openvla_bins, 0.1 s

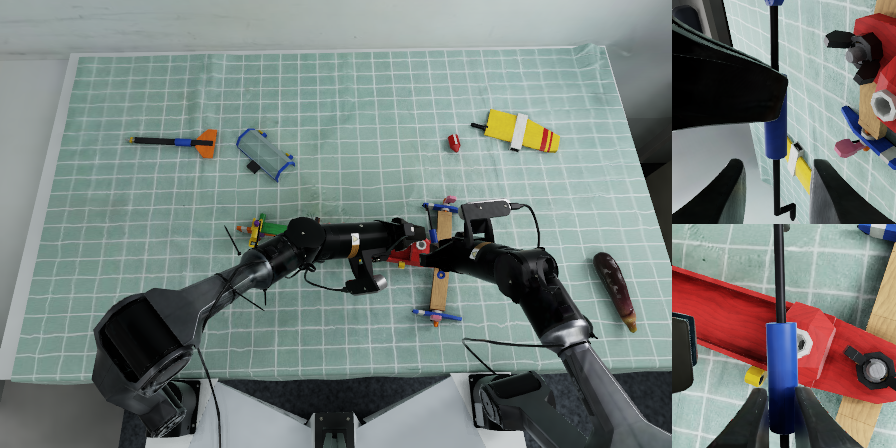R 184 44 804, -30 -8 95, 95 -10 29, 11. L 137 20 797, 85 -6 53, -51 21 83, 26. Camera 928, 0 -36 -93

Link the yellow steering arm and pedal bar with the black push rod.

128 128 128 128 128 128 0 131 127 129 128 128 128 62
